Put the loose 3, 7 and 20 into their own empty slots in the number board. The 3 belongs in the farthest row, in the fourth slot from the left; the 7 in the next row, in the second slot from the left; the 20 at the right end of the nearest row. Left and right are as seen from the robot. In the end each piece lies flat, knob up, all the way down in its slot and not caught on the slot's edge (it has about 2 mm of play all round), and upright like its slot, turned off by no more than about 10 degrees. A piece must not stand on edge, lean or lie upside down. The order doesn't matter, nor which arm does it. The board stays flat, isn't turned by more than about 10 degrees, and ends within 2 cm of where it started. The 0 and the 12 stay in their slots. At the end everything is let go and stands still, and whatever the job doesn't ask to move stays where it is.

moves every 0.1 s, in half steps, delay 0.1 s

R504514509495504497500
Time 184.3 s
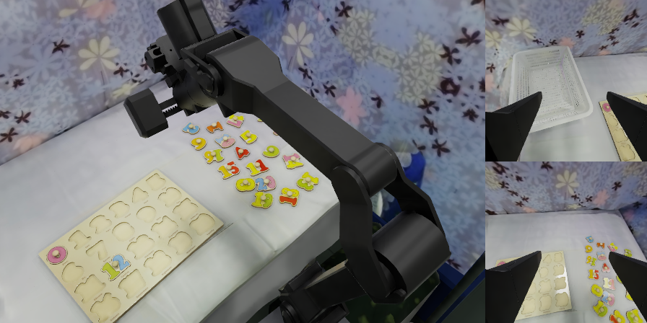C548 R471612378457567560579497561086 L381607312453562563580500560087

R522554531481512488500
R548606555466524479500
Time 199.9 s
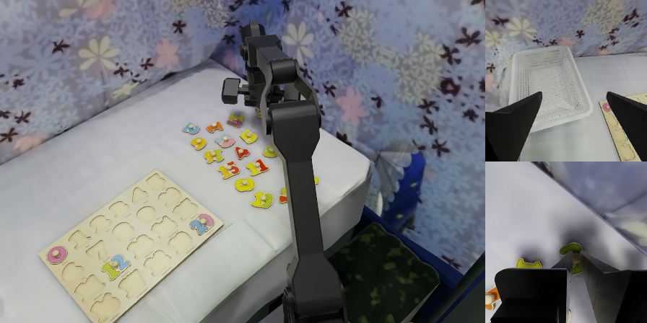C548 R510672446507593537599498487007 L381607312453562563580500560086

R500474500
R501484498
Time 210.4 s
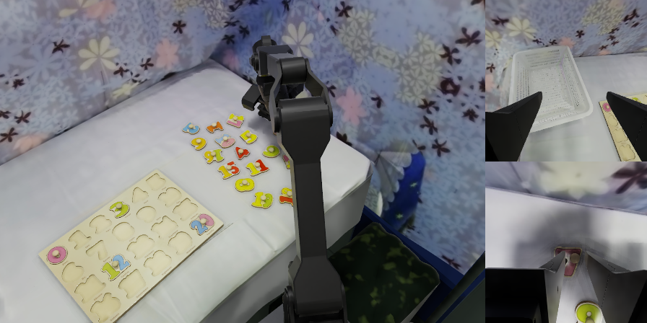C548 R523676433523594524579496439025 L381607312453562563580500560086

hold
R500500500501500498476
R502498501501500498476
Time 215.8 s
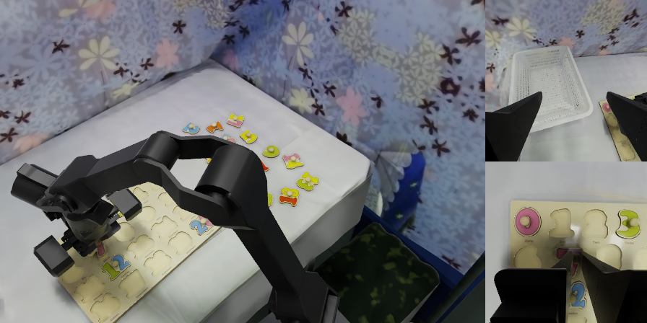C548 R428673347479595524567496574008 L381607312453562563580500560086

R500506500
R500510500
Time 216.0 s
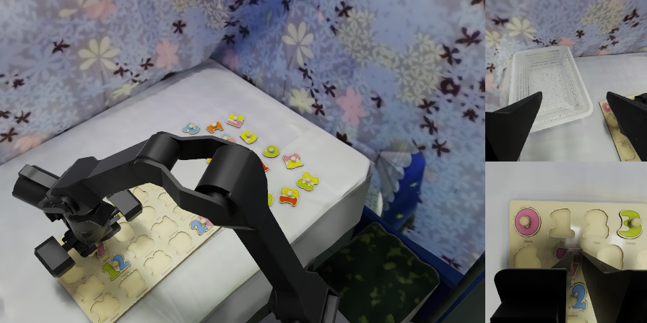C548 R428674347478595524567496574008 L381607312453562563580500560086

R500506500
R500506500
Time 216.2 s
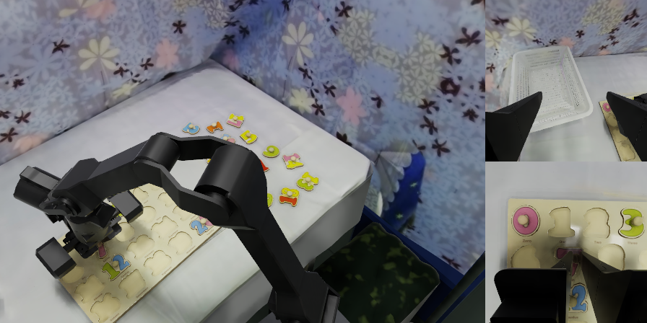C548 R428674347479595524567496574008 L381607312453562563580500560086

R500506500
R500504500
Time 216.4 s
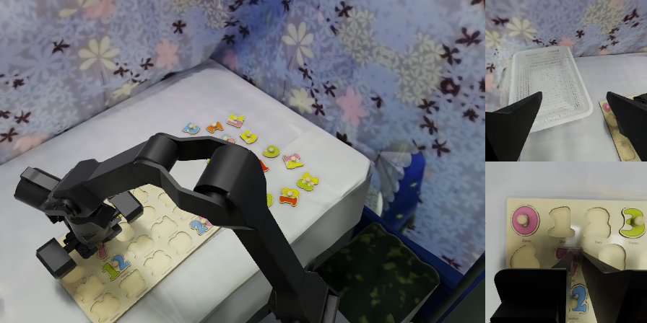C548 R428675347479595524567496574008 L381607312453562563580500560086

hold
hold
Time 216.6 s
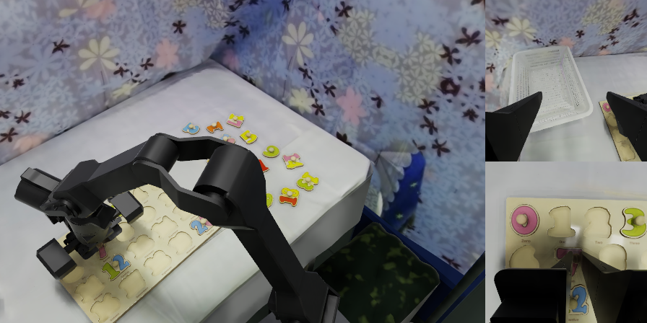C548 R428675347479595524567496574008 L381607312453562563580500560086

hold
R500500500500500500519
R503502499500500500519
R500500500500500500517
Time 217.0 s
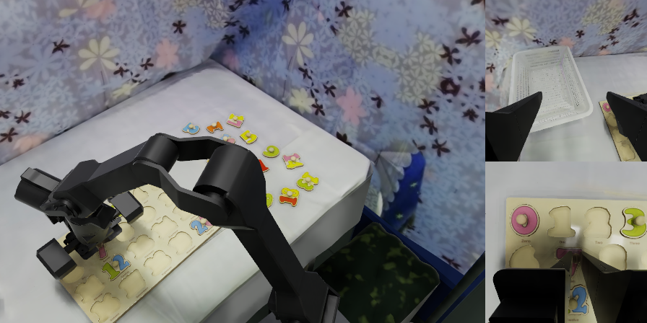C548 R428675347479595524567496574018 L381607312453562563580500560086

hold
hold
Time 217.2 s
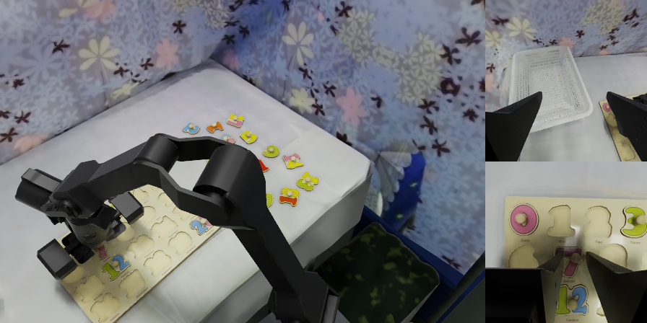C548 R428675347479595524567496574026 L381607312453562563580500560086

hold
hold
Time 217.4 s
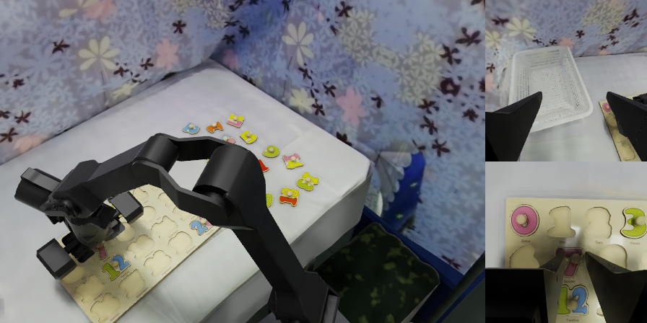C548 R428675347479595524567496574025 L381607312453562563580500560086

hold
R500494500
R500486500
R500478500500500500525
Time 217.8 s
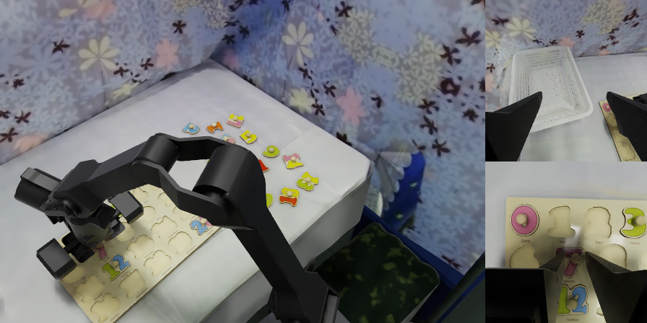C548 R428675347479595524567496574025 L381607312453562563580500560086

R500472500500500500525
R500470500500500500513
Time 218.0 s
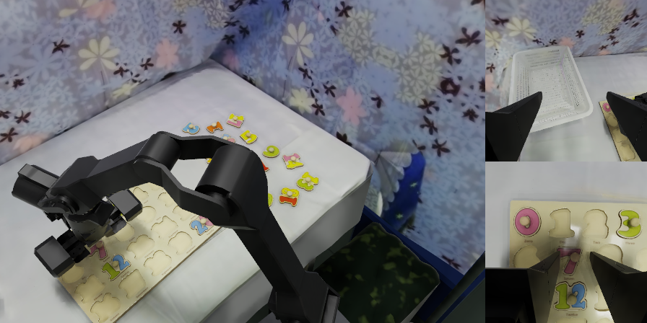C548 R428673347479595524567496574045 L381607312453562563580500560086

R500478500
R500478500
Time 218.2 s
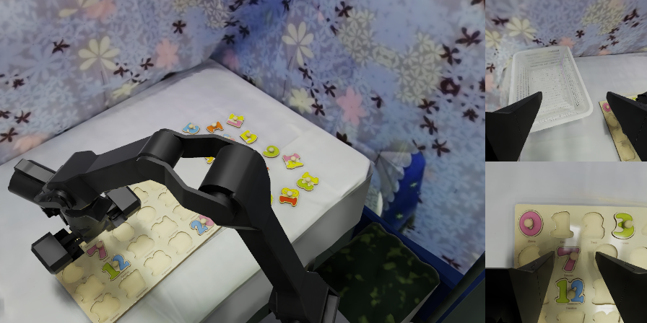C548 R428670347479595524567496574051 L381607312453562563580500560086

R500474500
R500468500
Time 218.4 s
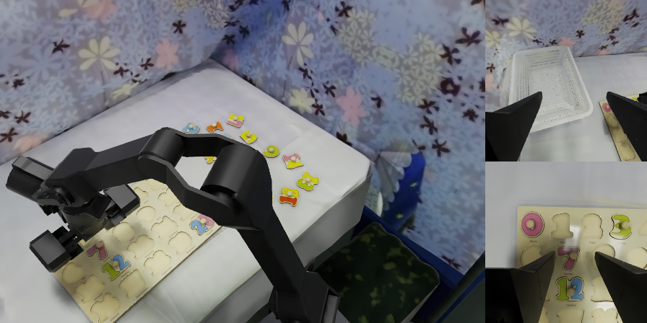C548 R428668347479595524567496574050 L381607312453562563580500560086

R500480500
R500482500
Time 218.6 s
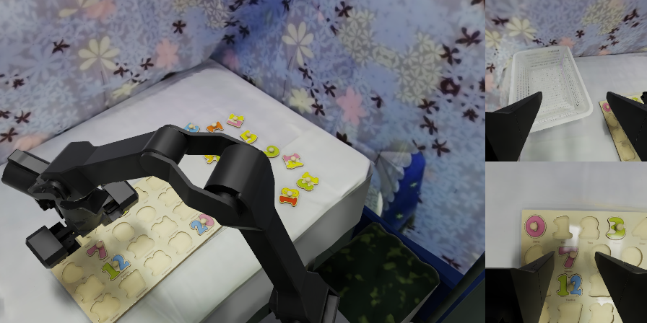C548 R428665347479595524567496574050 L381607312453562563580500560086

R500480500
R500484500
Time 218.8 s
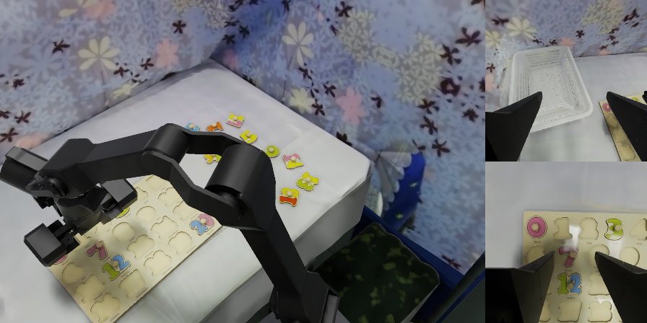C548 R428663347479595524567496574050 L381607312453562563580500560086

R500494500
hold
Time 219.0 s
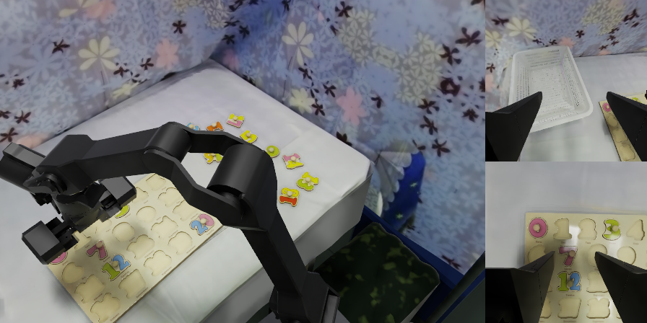C548 R428662347479595524567496574050 L381607312453562563580500560086

hold
hold
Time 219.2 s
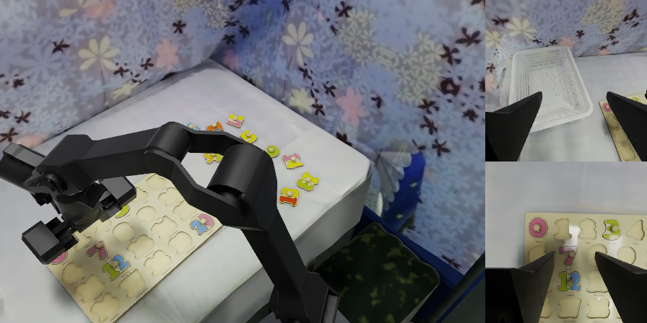C548 R428662347479595524567496574050 L381607312453562563580500560086

hold
hold
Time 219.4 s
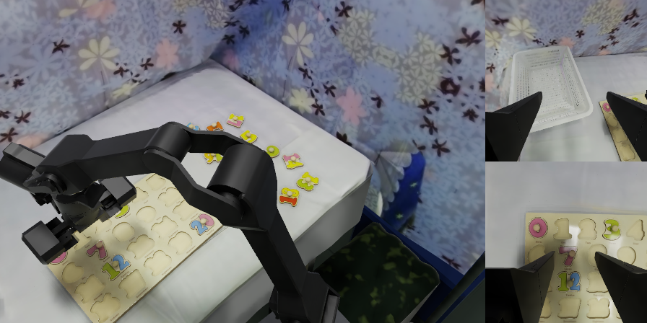C548 R428662347479595524567496574050 L381607312453562563580500560086

hold
hold
